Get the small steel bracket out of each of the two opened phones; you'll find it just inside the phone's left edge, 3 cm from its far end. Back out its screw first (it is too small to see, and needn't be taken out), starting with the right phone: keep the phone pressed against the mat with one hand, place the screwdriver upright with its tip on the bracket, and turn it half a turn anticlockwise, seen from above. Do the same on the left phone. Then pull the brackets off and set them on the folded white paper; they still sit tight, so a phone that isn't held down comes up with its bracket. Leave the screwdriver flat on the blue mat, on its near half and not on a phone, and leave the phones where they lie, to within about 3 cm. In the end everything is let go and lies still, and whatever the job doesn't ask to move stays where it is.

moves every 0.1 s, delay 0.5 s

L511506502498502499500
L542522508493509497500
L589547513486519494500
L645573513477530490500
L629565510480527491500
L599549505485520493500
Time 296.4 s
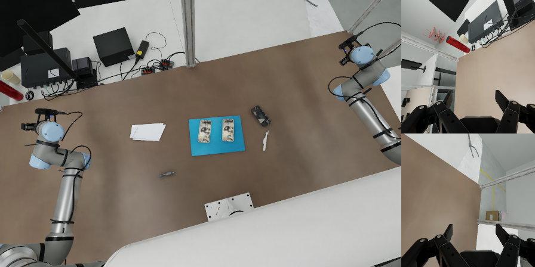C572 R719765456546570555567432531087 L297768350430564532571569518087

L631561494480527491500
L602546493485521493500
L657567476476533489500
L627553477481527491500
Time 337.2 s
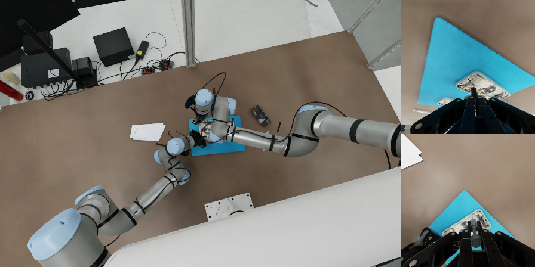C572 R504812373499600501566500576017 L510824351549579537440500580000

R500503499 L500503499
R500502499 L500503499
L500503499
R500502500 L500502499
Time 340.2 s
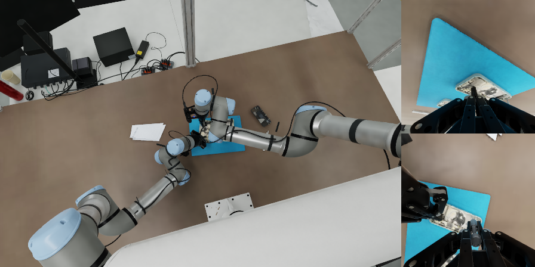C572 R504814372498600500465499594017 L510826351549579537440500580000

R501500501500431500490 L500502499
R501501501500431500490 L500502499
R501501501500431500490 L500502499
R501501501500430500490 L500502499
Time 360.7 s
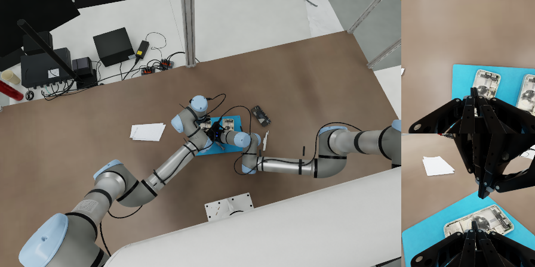C572 R508826359440571537552499586000 L501814369499600505599500515003

R501503497
R501503497
R501503497
R501503497
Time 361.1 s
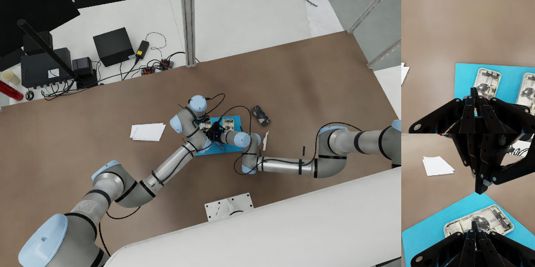C572 R508826359440571537552499586000 L499811368499600505599500515003

R501503497 L478506502
R501503497 L421518504
R501503497 L348529500
R501503497 L358526499
R501503497 L388518498
R501503497 L359517487
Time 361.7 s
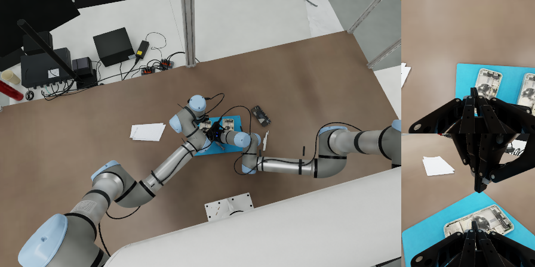C572 R508826359440571537552499586000 L498811369499600505599501515003

R501503497 L393511488
R501503497 L361511478
R501503497 L394507481
R501503497 L401505479
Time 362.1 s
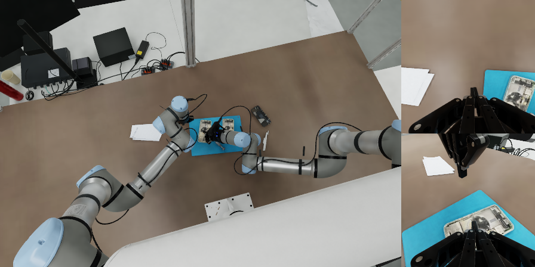C572 R508826359440571537552499586000 L473817370498600505599501515003

R501503497 L433502484
R501503497 L457500489
R501503497 L477499494
R501503497 L489499497
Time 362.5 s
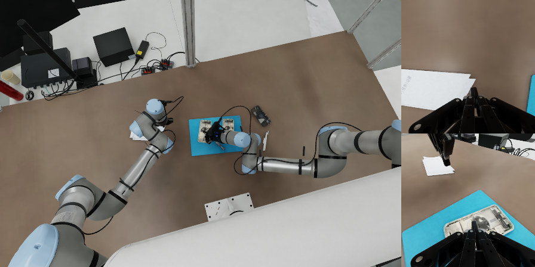C572 R508826359440571537552499586000 L444821367499600505599501515003

R501503497 L496499499
R501503497
R501503497
R501503497 L502499500
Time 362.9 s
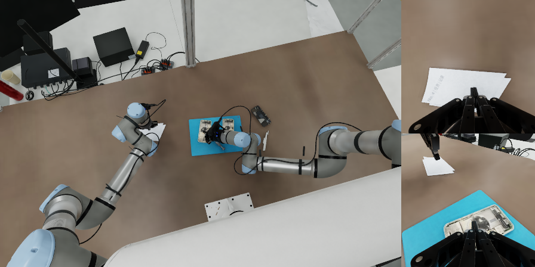C572 R508826359440571537552499586000 L426822364499600505599501515003

R501503497 L502500500
R501503497
R501503497
R501503497
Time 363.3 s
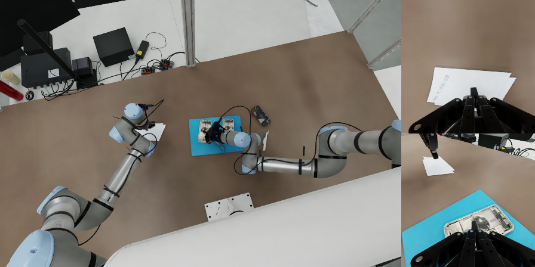C572 R508826359440571537552499586000 L422822363499600505599501515003

R501497497 L500506498
R501491497 L499511497
R503485496 L499513497
R505480495 L499513497
R507478495 L499512497
R508477495 L499511497
R509477495 L499510498
R509477495 L499510498
R509479495 L499509498
